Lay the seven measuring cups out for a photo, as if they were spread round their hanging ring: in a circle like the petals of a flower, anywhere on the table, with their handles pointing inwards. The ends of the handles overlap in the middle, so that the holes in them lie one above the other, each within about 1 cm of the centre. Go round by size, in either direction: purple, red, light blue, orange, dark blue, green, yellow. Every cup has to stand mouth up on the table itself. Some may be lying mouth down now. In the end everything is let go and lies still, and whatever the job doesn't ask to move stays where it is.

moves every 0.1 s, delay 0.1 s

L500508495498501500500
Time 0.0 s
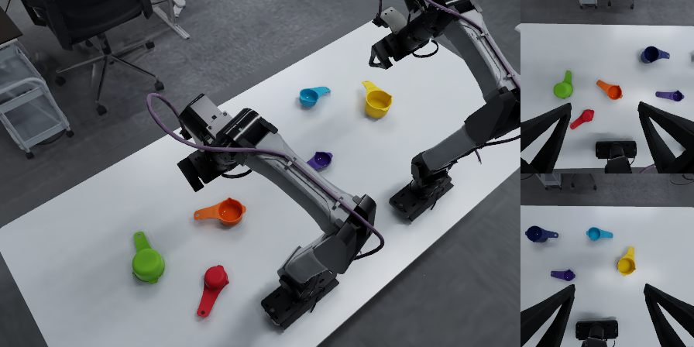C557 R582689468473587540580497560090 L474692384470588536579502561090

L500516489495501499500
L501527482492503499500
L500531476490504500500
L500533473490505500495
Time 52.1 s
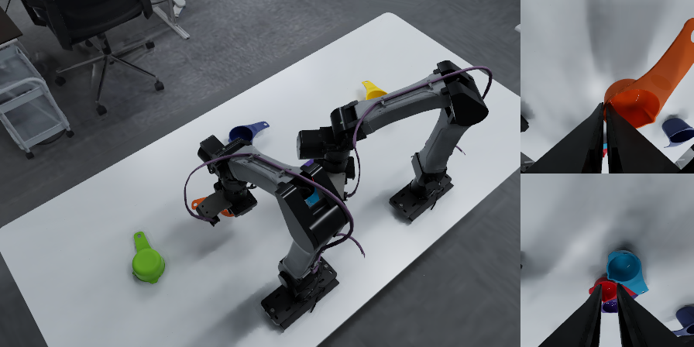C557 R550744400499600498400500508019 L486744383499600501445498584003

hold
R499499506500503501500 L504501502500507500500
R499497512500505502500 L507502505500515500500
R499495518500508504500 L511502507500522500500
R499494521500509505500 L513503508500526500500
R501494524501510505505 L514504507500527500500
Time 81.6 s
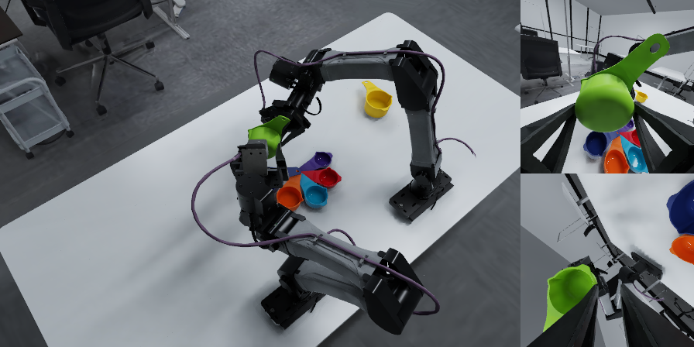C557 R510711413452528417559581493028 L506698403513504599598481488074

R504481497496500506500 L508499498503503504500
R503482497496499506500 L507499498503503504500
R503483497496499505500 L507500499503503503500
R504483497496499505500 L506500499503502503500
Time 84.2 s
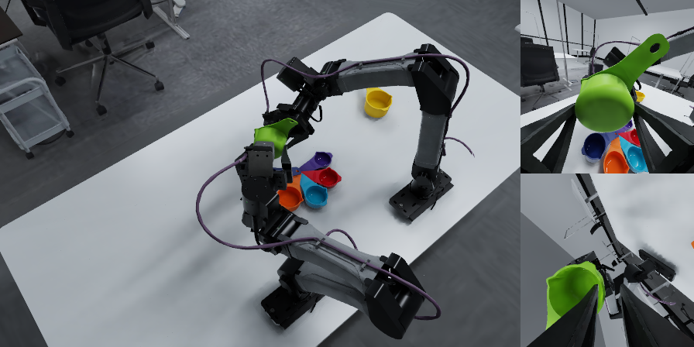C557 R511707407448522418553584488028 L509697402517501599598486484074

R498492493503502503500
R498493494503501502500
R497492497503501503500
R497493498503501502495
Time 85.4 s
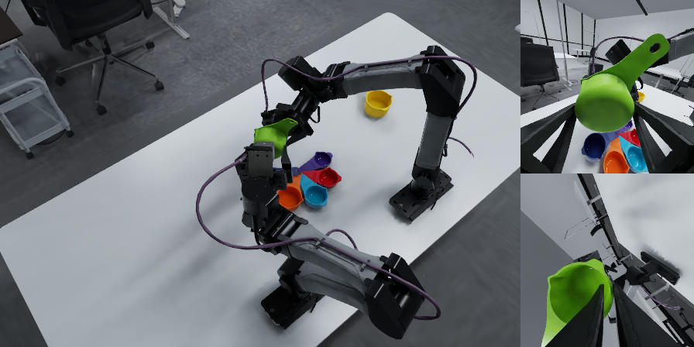C557 R510705405446523419551586490012 L509697402517501599598486484074

R501502499500500499495
R501502499500500499495
hold
hold
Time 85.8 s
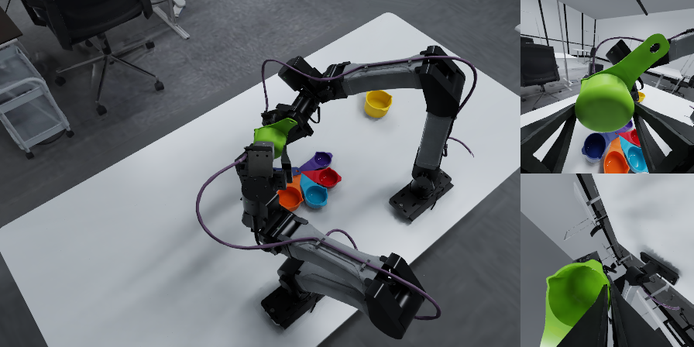C557 R510705405445523419551585490003 L509697402516501599598486484074

hold
R501500500500499500507
hold
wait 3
L499498501
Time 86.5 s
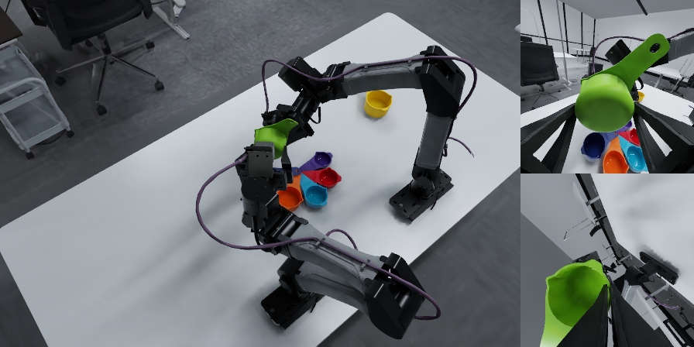C557 R510706405446524419552585490003 L509697402517501599598485483074

L499498501
L499498500
L499498500
hold
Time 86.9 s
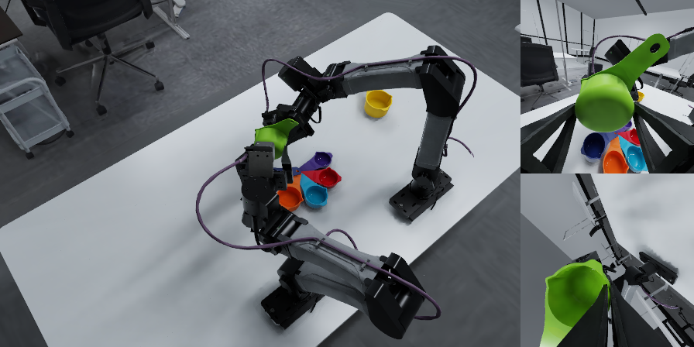C557 R510706405446524419552585491003 L509697402517501599598486483074

hold
L499499500500499500516
L499499500500499500516
L500499500500500500510
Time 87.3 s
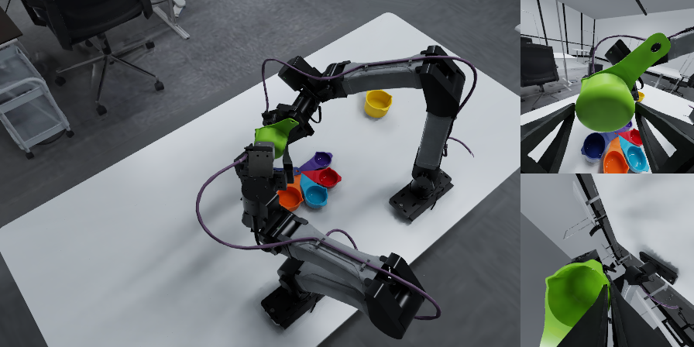C557 R510705405446524419551585491003 L509697402517501599598486484084

R499502500
R499503500
R499502501
R501502510 L499499491500500499500
R502502520 L496500482
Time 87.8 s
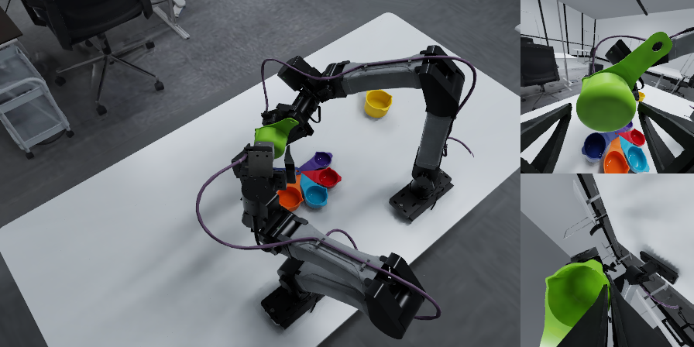C557 R510705405446523419551585491003 L509697402516501599598486484089

R503506528504500501500 L490503482496497494500
R506511532508500502500 L489508488493496489500
R507520521515499503500 L489512498489495485500
R507528512520498503500 L484517505487492482500
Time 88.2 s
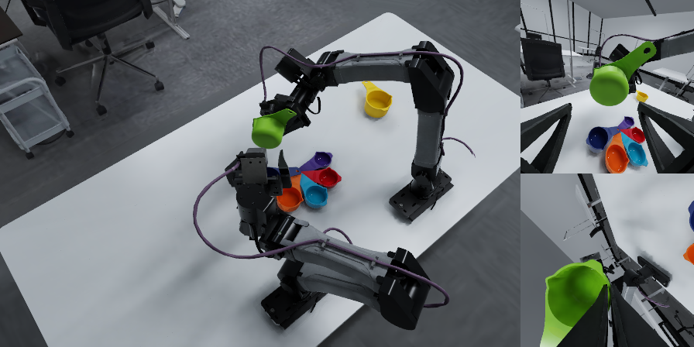C557 R509706414445525421548587494003 L504698398510504599598480491089

R505534507525498503500 L481522508484490482500
R501536509528498504500 L480526509483488482500
R500538511530498503500 L483527507481488484500
R500539511531497503500 L484528505480487486500
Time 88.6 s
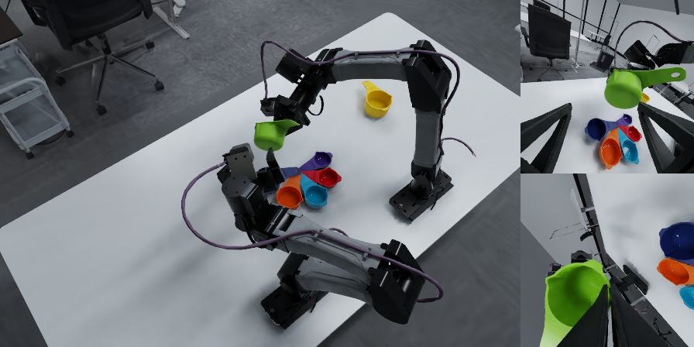C557 R509712417444538426543589513003 L498703400503518598592462504089

R500540513531497503500 L486529502478487487500
R501540515532497502500 L487531499477488488500
R502539517532496502500 L490533496476488489500
R502537519532496502500 L492534493475489490500
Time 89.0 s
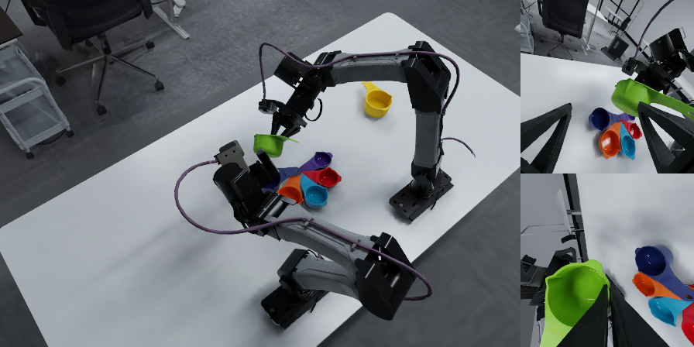C557 R509721420444555437539584539003 L494712403496539592585453524089

R503534521532495502500 L496533490475490492500
R503533522532495501500 L496530488475491493500
R504530523532494501500 L498530485474492494500
R504529524532494500500 L499529482473492494500
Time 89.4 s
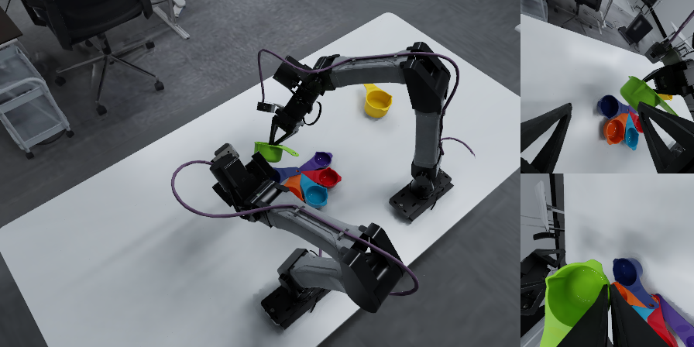C557 R508729425445568452534571562003 L492722401493561579578455542089

R505527525532493499500 L501527479472494495500
R505525526532493499500 L502526477472494496500
R506524527533493498500 L503523475471496497500
R508523527532493497500 L504522472471497498500
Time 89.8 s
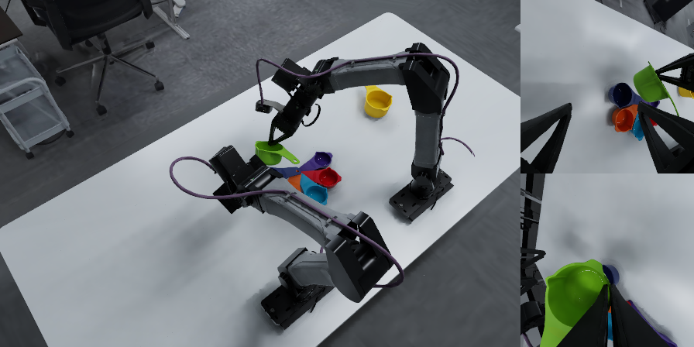C557 R508735430447579469527551582003 L492730397492580559574465557089

R508521528532493496500 L504518470471498499500
R508518528531493496500 L505515469472498500500
R507514523525495497500 L505511475478499500500
R508514519520497497500 L504508478482499500500
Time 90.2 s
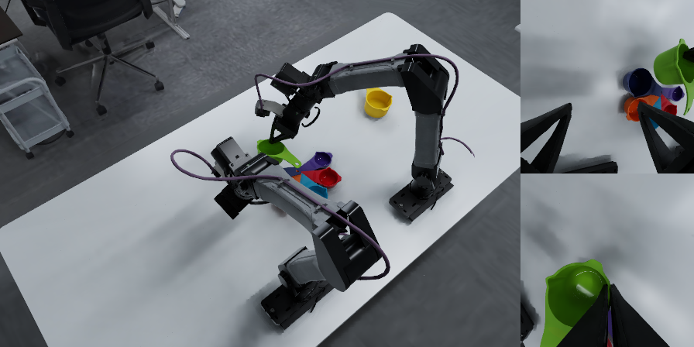C557 R510740436451586486521527594003 L493735391491593537574481565089

R507514515516498497500 L503505481486499500500
R506513513513499497500 L502503484488500500500
R505512511512499498500 L503502487489500500500
R505512510511499498500 L503502488490500500500
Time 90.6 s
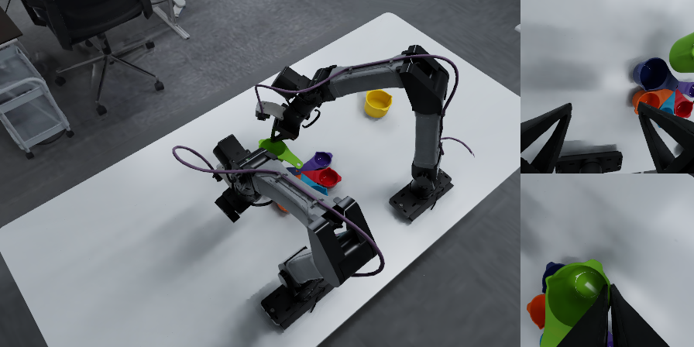C557 R510743440452588496518515597003 L493736387490596525574490567089

R506514510510499497500 L503502489490500500500
R506514510510499497500 L503502488490500499500
R506512508508500497500 L503502490492500499500
R506511506506501497500 L503502492494500499500
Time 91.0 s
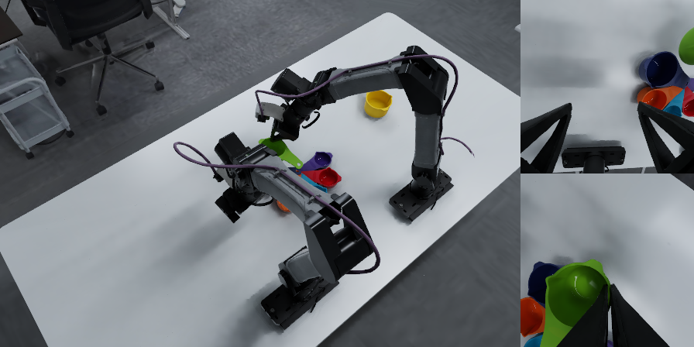C557 R510745442452588501516508598003 L493737385490598518574495567089

R506509505505501497500 L503501493496500499500
R506508504504501497500 L503500495497500499500
R506508503504501497500 L503500495497500499500
R506509502503501497500 L503500495
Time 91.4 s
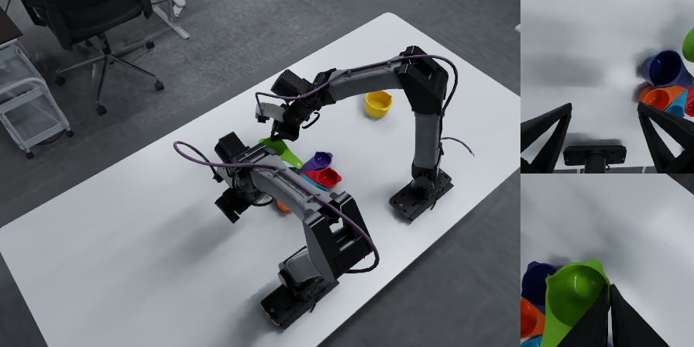C557 R511746442452588502516506599003 L493737384489598516574497567089

R506507502503501497500 L502500496
R503504502 L501500498
R501501502
hold
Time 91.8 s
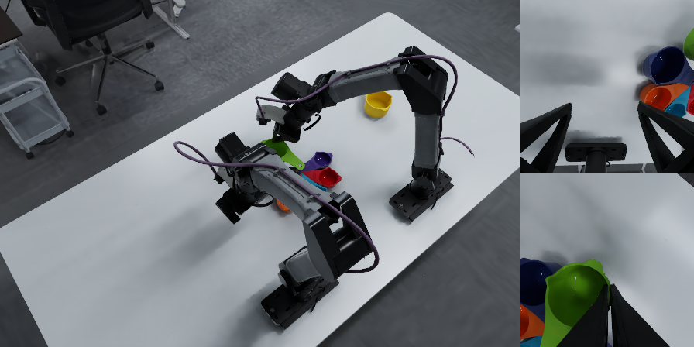C557 R512748443455589505516503599003 L493737383490598514574498567089

hold
hold
hold
R499506498501500501500
R497512497503501502500
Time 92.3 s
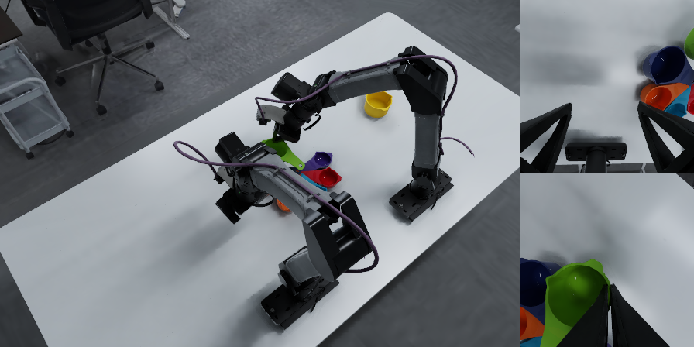C557 R512748443455589506517502599003 L493737383490599514574498567089

R498516498503501501500
R497515500
R496509504501502502500
R497505504501502503500
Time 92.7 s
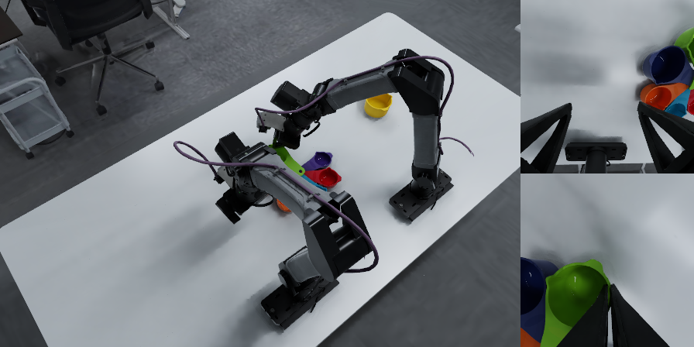C557 R512753442456589507516500599003 L493737383490599514574498567089

R498502503
R499501502
hold
R501501501
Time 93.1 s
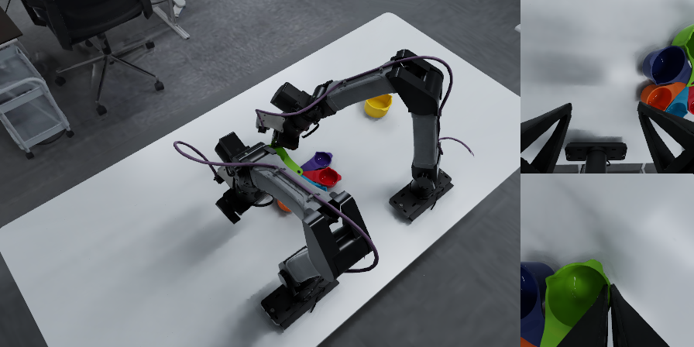C557 R511754442453588508516499599003 L493737383490599514574498567089

R501501501
R502501501
R502501501499501499516
R502501501499501499516
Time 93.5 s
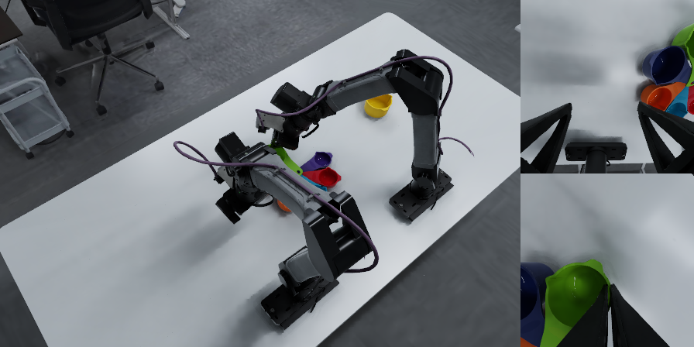C557 R511754442453588508516499599006 L493737383490599514574498567089

R501501501499501499510
hold
hold
hold
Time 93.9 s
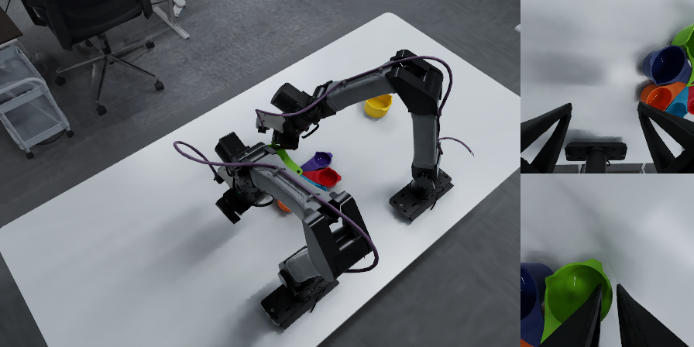C557 R511754442454588508517500599019 L493737383490599514574498567089

R500489500
R499478501
R500465502500501501500
R501453504501502502500
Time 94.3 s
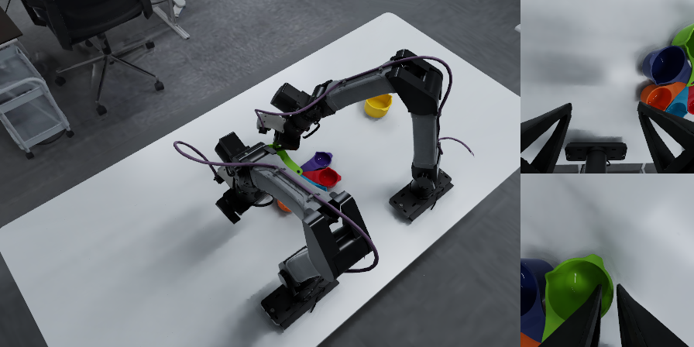C557 R512754442456590507517500599019 L493737383490599514574498567089

R514457509500508501500
R525464515498514500500
R536477519496520498500
R542488520495522496500
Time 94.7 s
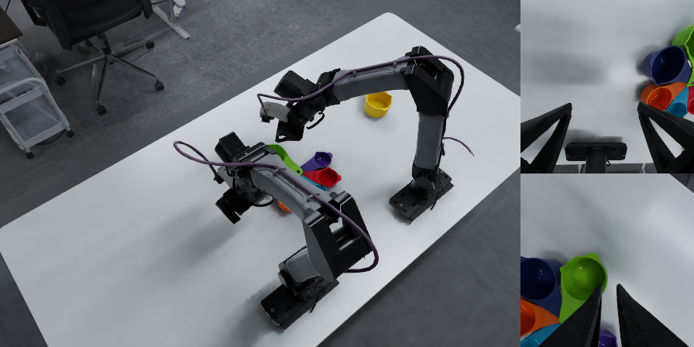C557 R516744444457590509525502597019 L493737383490599514574498567089

R546494518494523495500
R546495517494523495500
R545493518495524496500
R544492518495524497500
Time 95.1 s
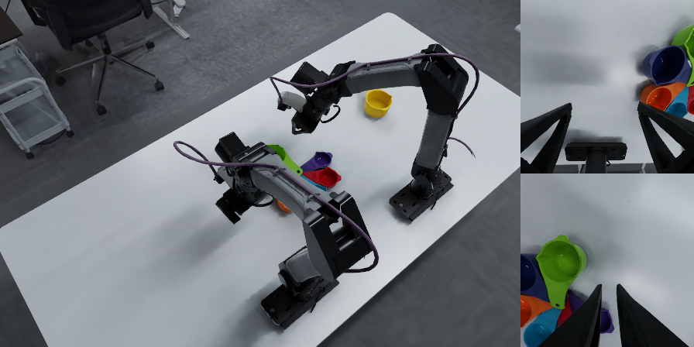C557 R529744451465593512547506588019 L493737383490599514574498567089

R544492518495524497500
R545493517495524497500
R545493516495523497505
R545494515495523497505
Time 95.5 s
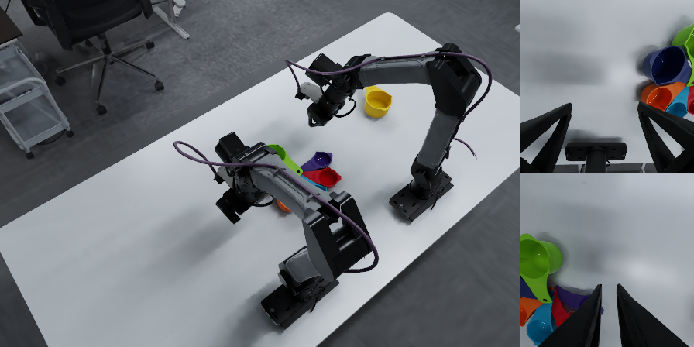C557 R543744457473595514568508573020 L493737383490599514574498567089

R545494516495523497500
R544494515494523497500
R545495515494523497500
R545495514494523497500
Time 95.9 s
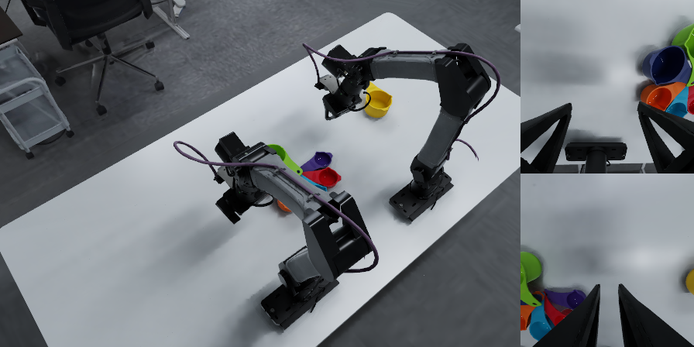C557 R556744464480597514584510553023 L493737383490599514574498567089

R544495513494522497500
R544495512494522497500
R543494512494522497500
R542493513495522498500
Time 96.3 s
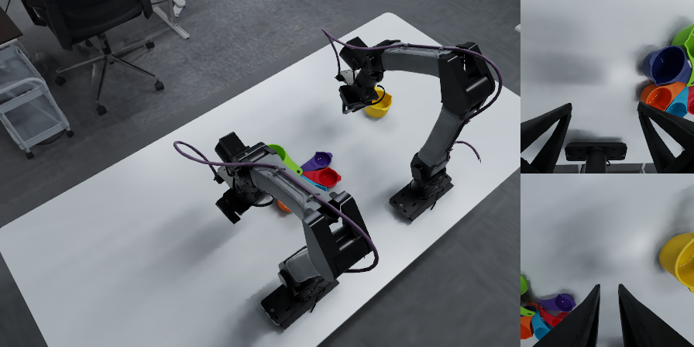C557 R571744469487599511595509529023 L493737383490599514574498567089

R541492515495522498500
R540492517495522498500
R539493517495522498500
R539496516493521498500
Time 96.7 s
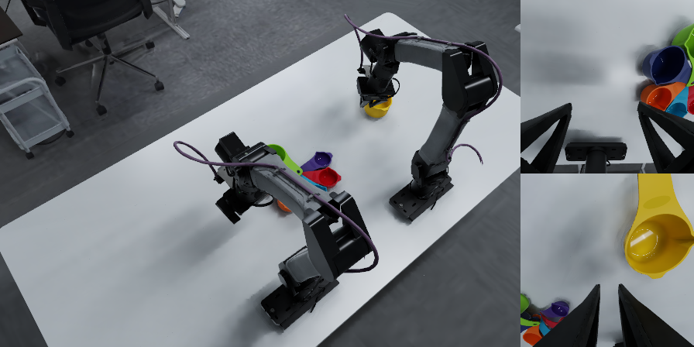C557 R585744475492599508600508504023 L493737383490599514574498567089

R527497509495514498500
R524497508495513498500
R522496506496512498500
R524496508496513499500
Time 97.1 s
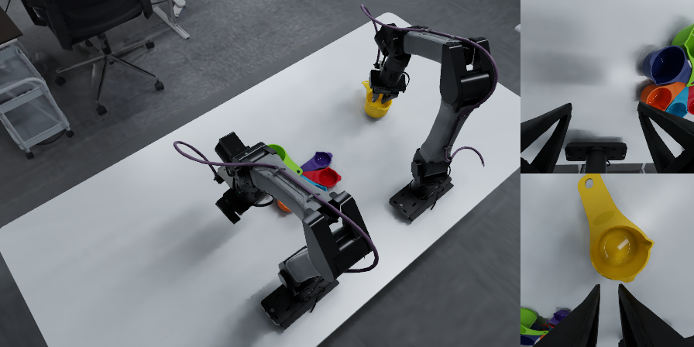C557 R594744479494600504599506485023 L493737383490599514574498567089

R519496506497510499500
R515495504497508499500
R512495504497506499500
R513495504498506499500
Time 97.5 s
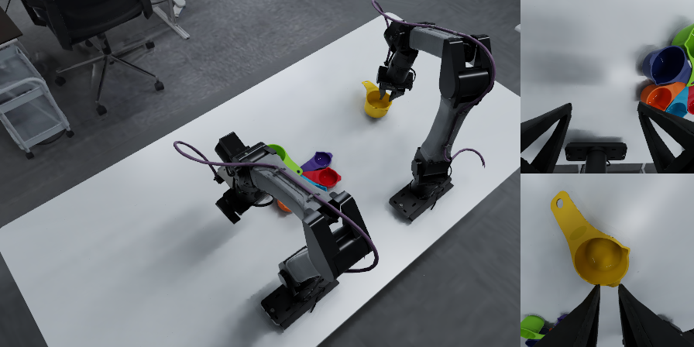C557 R600744482495600502596505474023 L493737383490599514574498567089

R513496504498506499500
R511496502498505499500
R510496503498505499500
R511496503498505499500
